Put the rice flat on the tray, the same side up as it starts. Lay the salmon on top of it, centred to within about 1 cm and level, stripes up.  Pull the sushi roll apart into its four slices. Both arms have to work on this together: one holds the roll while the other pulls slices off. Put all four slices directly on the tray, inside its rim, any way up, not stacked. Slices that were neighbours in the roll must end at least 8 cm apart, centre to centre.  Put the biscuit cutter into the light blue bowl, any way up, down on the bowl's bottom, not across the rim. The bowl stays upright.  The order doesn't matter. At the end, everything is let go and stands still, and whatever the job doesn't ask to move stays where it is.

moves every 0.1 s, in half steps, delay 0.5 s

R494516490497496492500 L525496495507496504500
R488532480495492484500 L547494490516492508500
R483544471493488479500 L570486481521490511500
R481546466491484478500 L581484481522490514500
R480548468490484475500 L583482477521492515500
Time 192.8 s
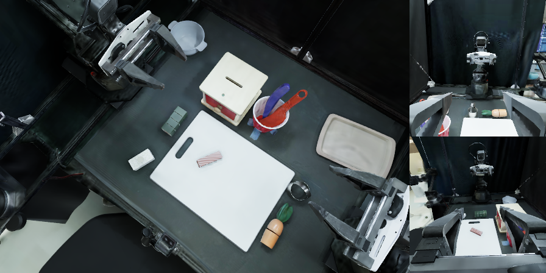C576 R550600255418499558557504582066 L487593309581494442559503581065

R484546470491484473500 L584488475520494514500
R484540470493486474500 L583492473520496514500
R483528471494486477500 L579494473519496512500
R485516481495490484500 L559490481514498507500
R488512483497490487500 L548490484511498505485
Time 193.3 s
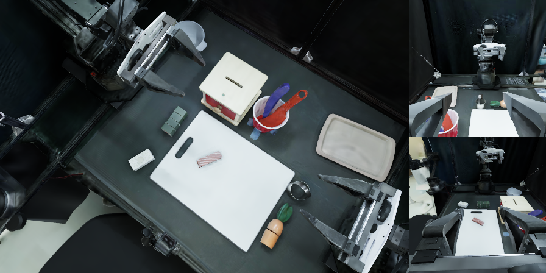C576 R548607251415512552552499585066 L498594305583510445555496583065

R489506486498492490500 L544490484507500504485
R489504486498492490500 L540490487507500504490
R489498490497492492500 L535488489505500503500
R489498490498494495500 L529486492
R490496493497496496500 L525482495500500500500
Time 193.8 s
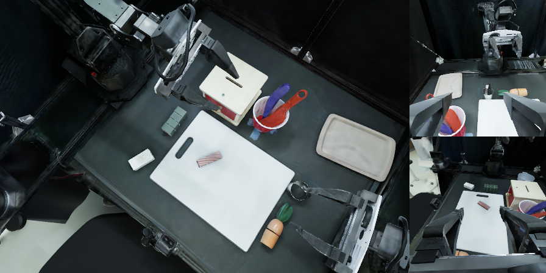C576 R546617246415531543544495590066 L513597299582528450555491583062

R490494493497496496500 L521482497500500500500
R492494494 L521482497
R492494494499496497500 L521480497498498499500
R490492493499496497500 L520480496500498500500
R492492494 L516478499
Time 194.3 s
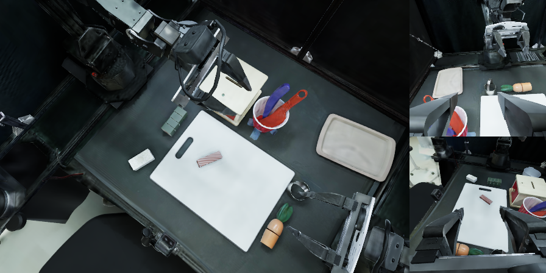C576 R546620243416538539539492592066 L520599296580536451556488582050

R491488495 L511476501
R492488498 L507474504496498494500
R492486498 L505474503496498494500
R494486499 L505474503496498496500
R494486499 L505474503496500496500
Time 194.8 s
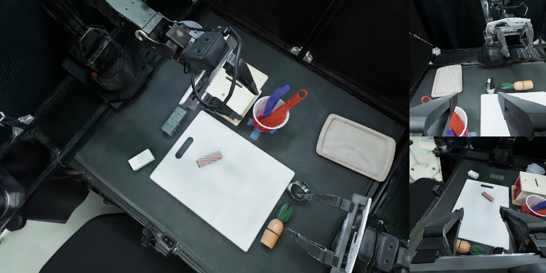C576 R545621242417542537537491592066 L523601294578540452557487581050

R494486499 L503476504
R494486499 L504474504496498496500
R493486501 L504476504496498496500
R493486501 L505476503496498496500
R493486501 L504474504496498496500
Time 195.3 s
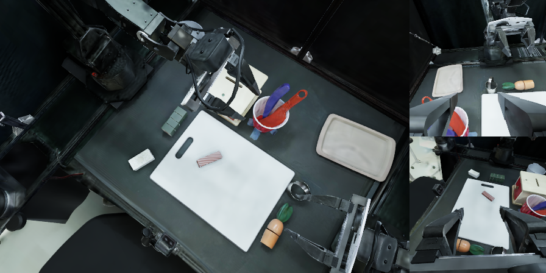C576 R545621242418543537537491593066 L524601294578540452557487581050

R493486501 L505476503496498494500
R493486501 L504474504496498494500
R493486501 L504476504496498494500
R493484501 L504476504
R493484501 L503474504496498496500
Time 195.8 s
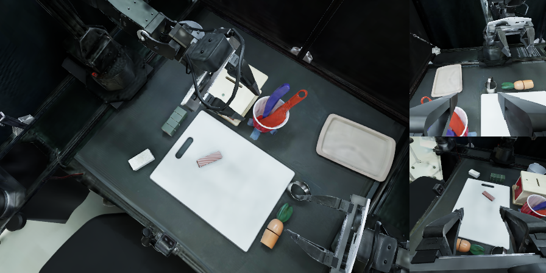C576 R545621242417543537536491593066 L524601294578540452557487581050

R491496491498494495500 L527490491502500501500
R491506482498488486500 L549504478507504508500
R488514474496486480500 L567512469510504512500
R489506481496490487500 L551500479505502507500
R490506479496488485500 L547504477505504507500
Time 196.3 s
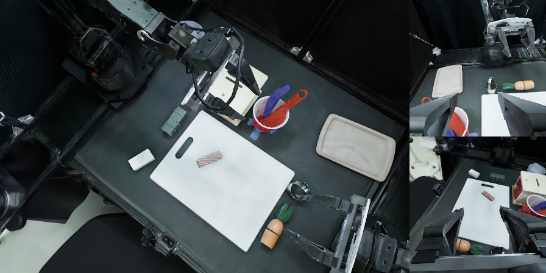C576 R545621242417543537536491593066 L524600294578540452557487581050

R492506480497488483500 L554508473505506507500
R492510476496486478500 L563516469506506510500
R490504479498490486500 L547504479504504506500
R492502480498488486500 L543504477502506505500
R493504479498486481500 L548510471504508506500
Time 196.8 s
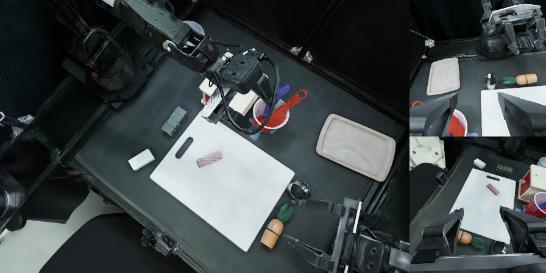C576 R545625239421552531529489595066 L532606289573549453560486579050

R494506477497486479500 L556520468503508508500
R494502481498488486500 L543504477501504503500
R494500481498488486500 L539506477500506504500
R496502480497488483500 L543512472500508504500
R495502475499484479500 L548524466501510507500
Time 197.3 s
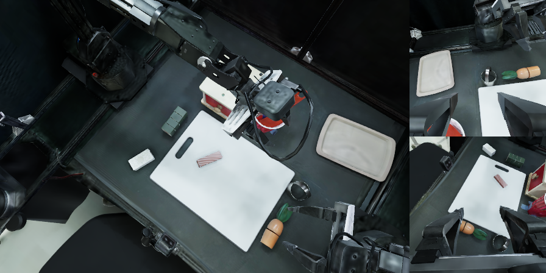C576 R545629235428566523518486597066 L543616282564560453566487574050

R496500482500486487500 L537506476499506502500
R496498482498486486500 L535506475499508502500
R496500480497486483500 L538510470496510503500
R498502477497486479500 L542522465497512505500
R496496482498488486500 L534504477496508503500
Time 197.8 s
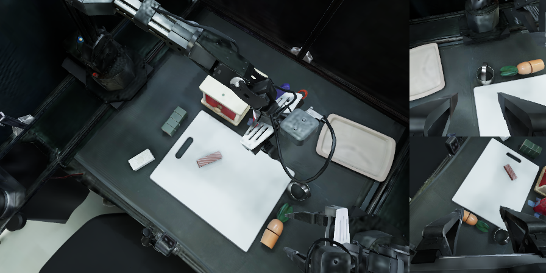C576 R546632231438577515507486599066 L551628275555568452572491569050

R496496482498486486500 L531504475496506500500
R496498480499484484500 L533510470496508500500
R499502475496482480500 L535520462496510500500
R498498481497488487500 L527498473495506497500
R499500479497486483500 L525488472494504495500
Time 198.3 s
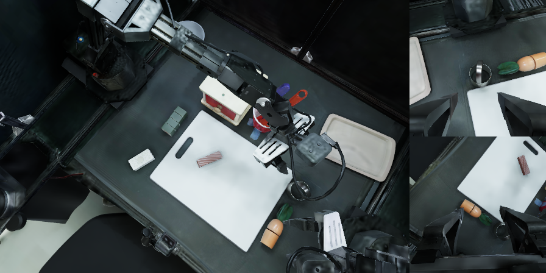C576 R547635227450586509495487599066 L558640268545574450578495562050

R499502475497480479500 L525486472494504495500
R498500477497482483500 L520482474494504495500
R498506477496482482500 L515466483495502493500
R500512478496482480500 L513454488495500493500
R499512479496484480500 L509450491495500493500
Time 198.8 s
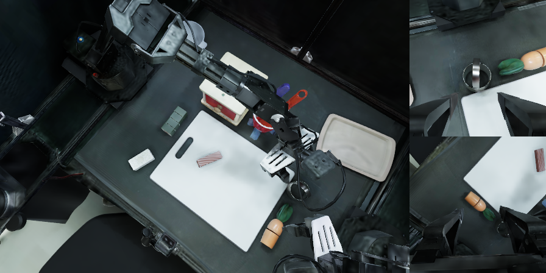C576 R548637224462593503483490598066 L563652262538576448582499558050

R496508485496488489500 L507448490493500492500
R494506490498494495500 L507450490493500492500
R494506490 L509448491494500490500
R496506491498496499500 L508450493496500491500
R497508492 L508450493496500491500
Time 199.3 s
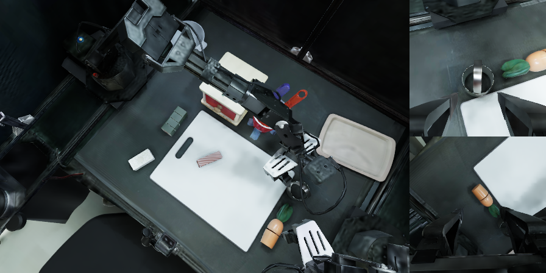C576 R549641221478598498470495595066 L565657260536577447582500557050

R499510493498496499500 L506450492495500493500
R499508493 L506452492495500493500
R501504494 L506452492495500493500
R499500493 L506450492495500493500
R501500494 L506450492495500493500
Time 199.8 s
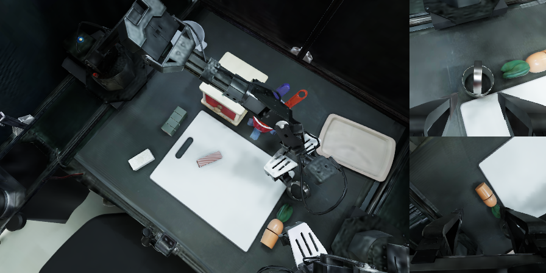C576 R549644219485599496464499593066 L565657260536577447582500557050

R501500494 L506450492495500493500
R501498494 L507450490493500492500
R499498493 L507450490493500492500
R501498494 L506450492495500493500
R501498494 L508450493496500491500
R501498494 L508452493496500491500
R501498494 L509450491496500491500
R501498494 L506450492495500493500
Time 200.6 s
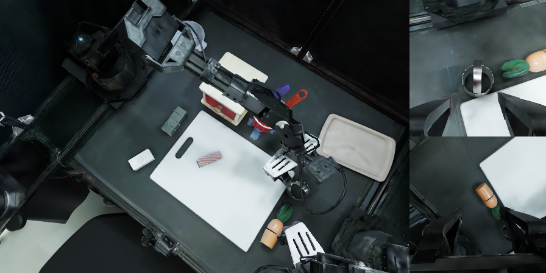C576 R549646219486599495463499593066 L565657260536577447582501557050

R498496495 L506450492495500493500
R500496496 L507450490495500493500
R499496497 L507450490493500492500
L507450490493500492500
L507448490493500492500
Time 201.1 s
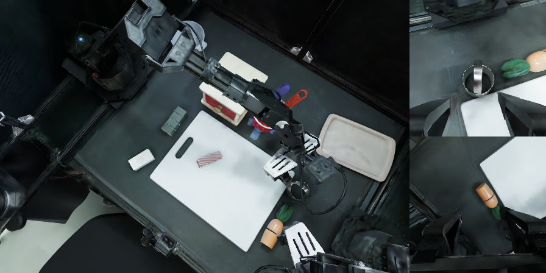C576 R549646219486599495463500593066 L565657260536577447582500557050

L506452492495500493500
R500500500 L500500500500500500500
hold
L501488498
L504466497496500496500
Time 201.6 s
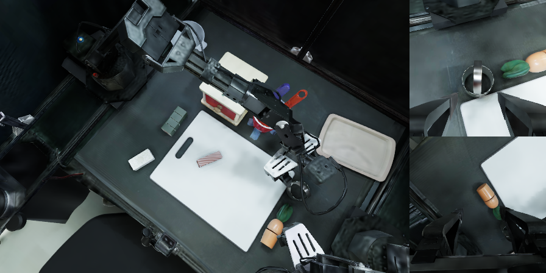C576 R549646218486599495463500593066 L565657260536577447582501557050

L504462496496500494500
L504464497496500494500
L521458481496500494500
L537450463496500494500
L546448454496500494500
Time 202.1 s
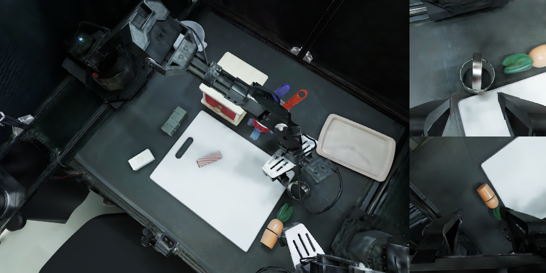C576 R549646218486599495463500593066 L564661261534578448582502557050

L540450448496502494500
L525452463496502494460
L512456477496502494460
L506456488496500494463
L505458489496500494482
L505456489495500493494
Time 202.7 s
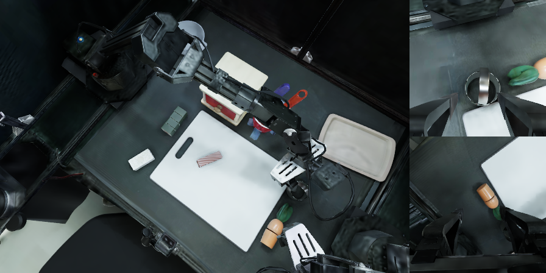C576 R549646218486599495463500593066 L570660257535578449582502558050

L504458488494500495494
L505456489494500495494
L504456488496502494494
L505456489496500494494
L505456489495500493494
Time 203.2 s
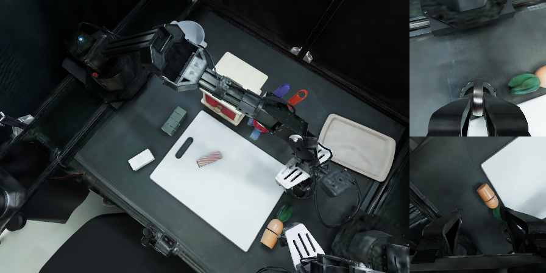C576 R549646218486599495463500593066 L572659254534579449582501557007

L505432489495500493494
L503406490494500495494
L492366498495502493494
L480338508496504491494
L487350507495504488494
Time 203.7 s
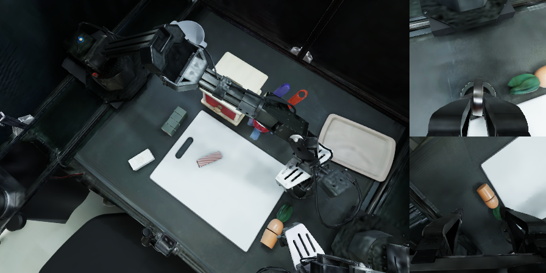C576 R549646218486599495463500593066 L572659254534579449582501557006

L468352520492506489494
L445358537494506490494
L423352555494508490494
L416360569495508493494
L426384570495506493494
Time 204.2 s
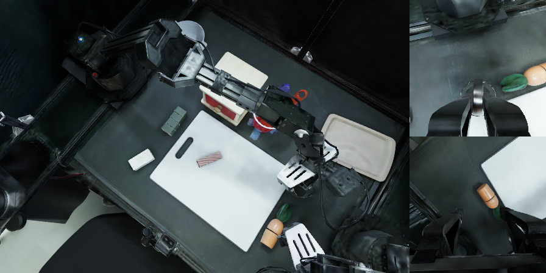C576 R549646218486599495463500593066 L569649255532580450583503556006

L437406567496506494494
L440422561496504496494
L458436544496502496494
L459442546496502494494
L456450556496502494494
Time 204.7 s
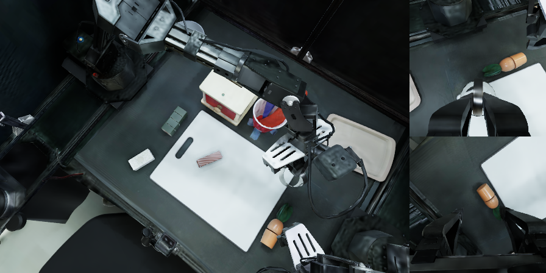C576 R549646218486599495463500593066 L555630264529580447586502551006

L449450566496500496494
L465454552494498495494
L464462554496498496494
L459468560
L455468567496498494494
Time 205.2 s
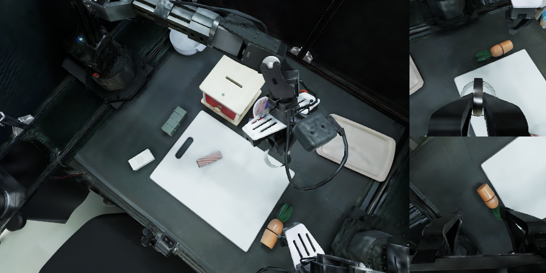C576 R549646218486599495463500593066 L545622274527580447588502548006

L468470555496498496494
L471472544496498496494
L472476537
L475474537
L478476531
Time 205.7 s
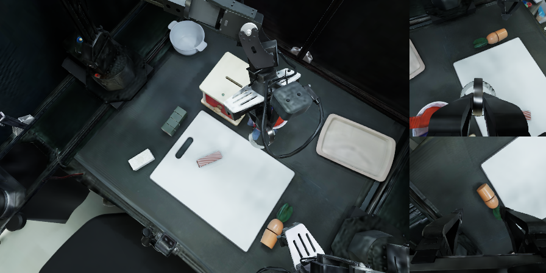C576 R549646218486599495463500593066 L537620285526580447588503547006

L482478527497498496494
L485478521
L487480518
L488480519
L489480517
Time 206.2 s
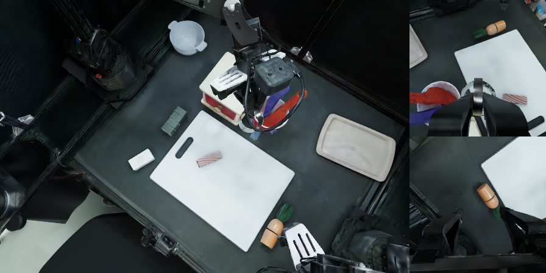C576 R549646218486599495463500593066 L530618295527580446588502548006

L489480517497498496494
L492480512
L494480508
L496482504
L496482503
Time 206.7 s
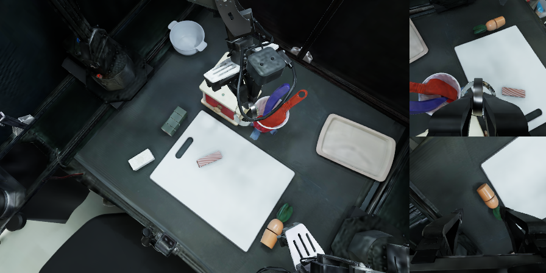C576 R549646218486599495463500593066 L527618299527580447588503548006

L498482504
L498482504
L499482502
L498482504
L500482504
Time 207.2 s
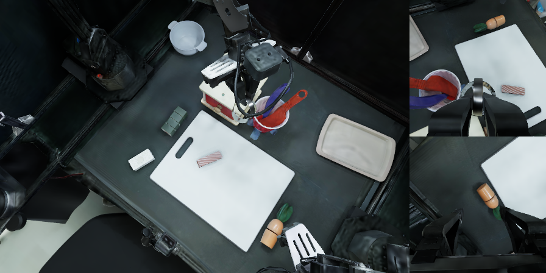C576 R549646218486599495463500593066 L526618301527580447587503549006

L498482504
L499482502
L498482504
L498482504
L500482504
L488482523497496496494
L477480545497494496494
L468478567498492495494
L464480576497492496494
L463480573497492496494
L461482572496490498494
L461484572498490499494
L461484572499490497494
L460488574499488497494
L460490574497486496494
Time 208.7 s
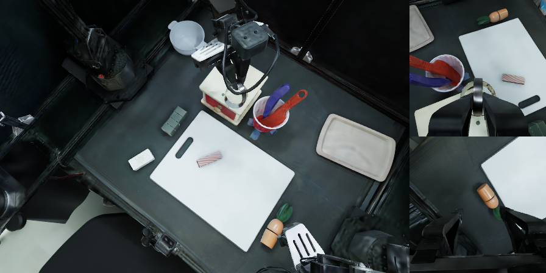C576 R549646218486599495463500593066 L521617312530580448585502552006

L461492572496486498494
L462500571496484498494
L462506571498484499494
L463510569498484499494
L463518569496482498494
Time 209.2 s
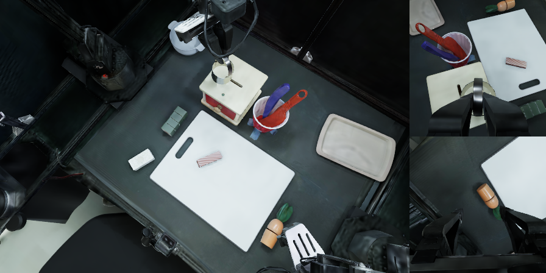C576 R549646218486599495463500593066 L513616327533581451582502558006

L464524567496482498494
L465528565496480498494
L466530563496480498494
L467532562496478498494
L468534562496478498494
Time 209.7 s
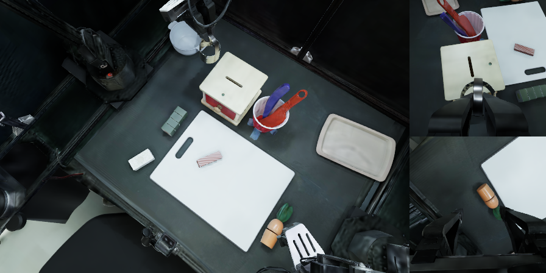C576 R549646218486599495463500593066 L504618345539580455574502567006

L468534562497478496494
L468536564499476497494
L470534563497476496494
L473534558497478496494
L477532549496480498494
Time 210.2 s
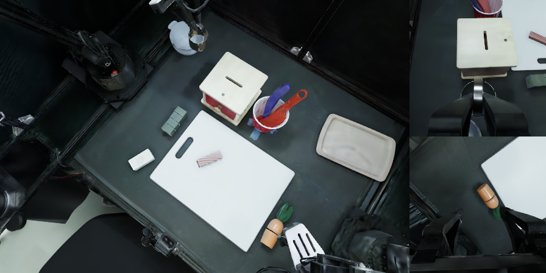C576 R549646218486599495463500593066 L496625361545580461563502577006

L483530538496484500494
L486524531496488498494
L487520525496490498494
L493512514496492498494
L498512508496494498494
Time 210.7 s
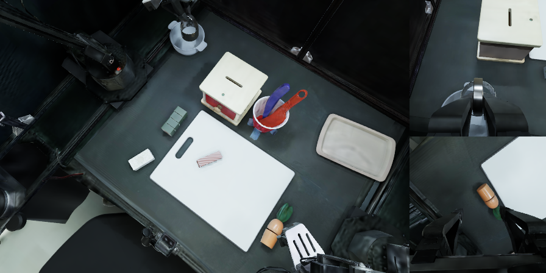C576 R549646218486599495463500593066 L489633374552580469550501587006

L500514504
L497516505
L497516505496496498494
L498516508496494498494
L499516506
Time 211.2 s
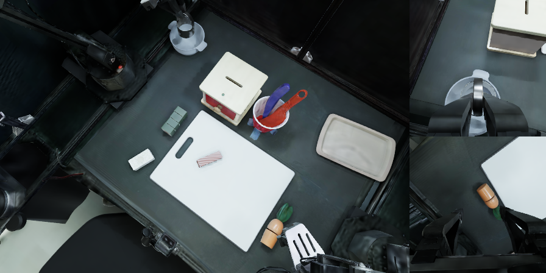C576 R549646218486599495463500593066 L486637380554580473543501590006

L500510504
L500506500
hold
hold
hold
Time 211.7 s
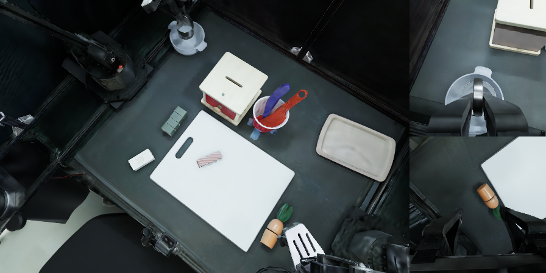C576 R549646218486599495463500593066 L485641382555579473542501591006

hold
hold
hold
hold
hold
L500520500
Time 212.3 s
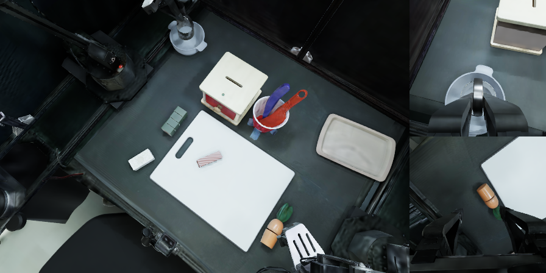C576 R549646218486599495463500593066 L485642382555579473541502591006

L500542500503500499494
L500564500
L502576501504498497494
L501554498
L500540500
L501536498
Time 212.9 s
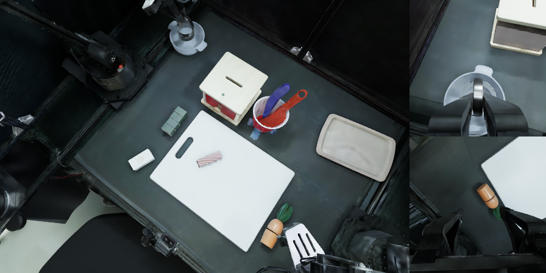C576 R549646218486599495463500593066 L485644382556579473542502591006

L501526498
L500512500
L501502498500500500530
L501502498500500500530
L499502497500500500523
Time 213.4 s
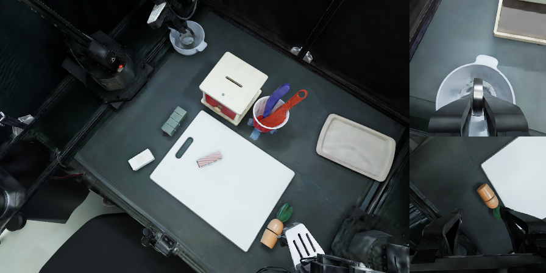C576 R549646218486599495463500593066 L485655382557578474541500591006

L499502497500500500505
hold
hold
hold
L497474496
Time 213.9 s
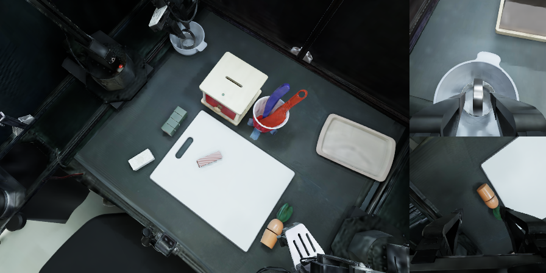C576 R549646218486599495463500593066 L485658382557578475540500592032

L498448495
L491436473493494510500
L487436455488488519500
L481460435485486526500
L481480427486486529500
L486494448490492520500
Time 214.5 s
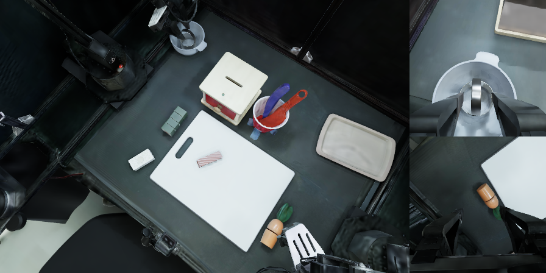C576 R549646218486599495463500593066 L485657381557578474540501592035

L483502444492494521523
L479504436490490524523
L481504441494494521513
L480504438495496522500
L476506432495494527500
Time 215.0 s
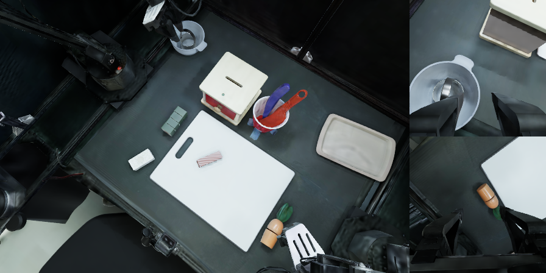C576 R549646218486599495463500593066 L481648371547583471526518595035

L477504430496496525500
L475504429501498525500
L473506428503498526500
L473506421504500527500
L483504449503502517500
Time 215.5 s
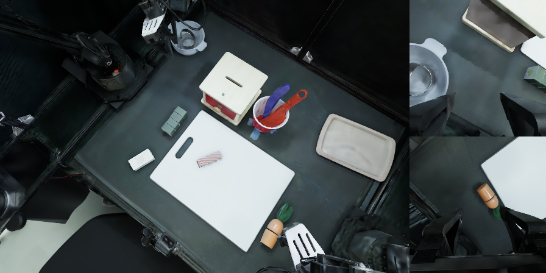C576 R549646218486599495463500593066 L476650358535588469513529595057

L484504452506502514500
L483502444510496516500
L478502424512502517500
L489498445509504509500
L494498450511502505500
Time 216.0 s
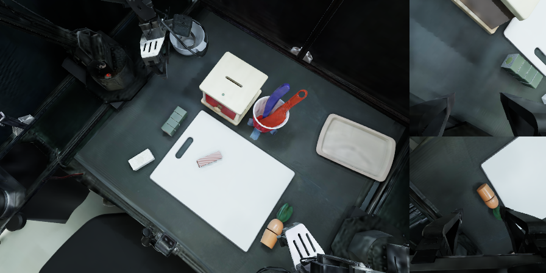C576 R549646218486599495463500593066 L471651343519593468502532595057

L494498441514494507500
L488498422516498508500
L493494443512502504500
L497494445512498499500
L496496437513488500500
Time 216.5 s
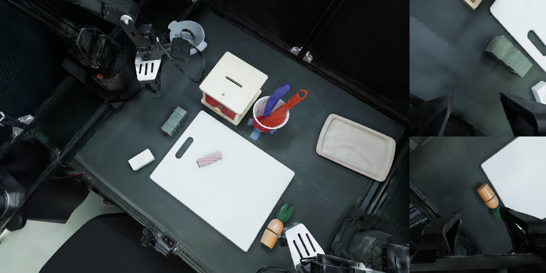C576 R549646218486599495463500593066 L464653330505596473497527596057

L488498418516490499500
L493496438510496498500
L495494439510494494500
L496496433513484493500
L485496414515484492500
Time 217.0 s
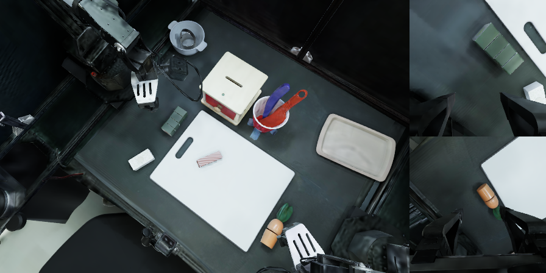C576 R549646218486599495463500593066 L460654318499599484486516598057

L490496439508492493500
L492496440507488490500
L492496431510478489500
L485496423511482488500
L485496427507484486500
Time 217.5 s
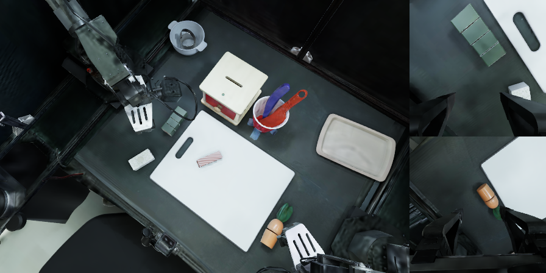C576 R549646218486599495463500593066 L456654304499600494474505596057

L490500436505484487500
L492500445504486488500
L496498451503490490500
L498494463500494491500
L500498473499496493500
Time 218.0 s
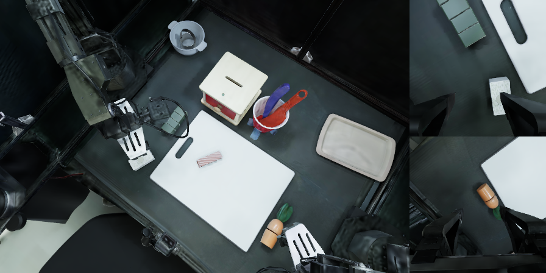C576 R549646218486599495463500593066 L452655292503600503461499592057

L502504479499498493500
L503506481497500492500
L503506481496502494500
L502506483496502494500
L503508486
